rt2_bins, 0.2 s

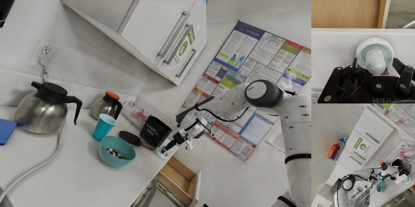R 609 -176 36, 24 11 -96, -45 89 -1, 88. Camera 66 667 415, 70 -70 -14, -54 -65 53

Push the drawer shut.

0 127 128 130 128 128 128 1
